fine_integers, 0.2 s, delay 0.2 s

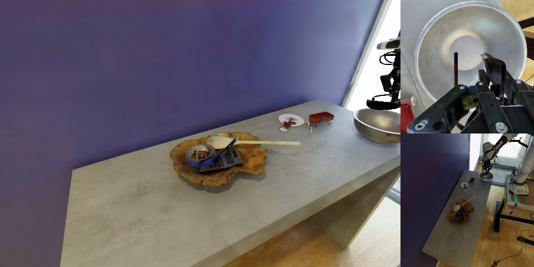R 354 -141 146, -20 6 -98, -95 22 21, 24. Camera 146 739 442, 74 -39 -54, -49 -87 -4
35444,-14097,14617,18730,-23542,-2619,2411

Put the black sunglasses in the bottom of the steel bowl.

34553,-16511,8331,19178,-23334,-2178,7
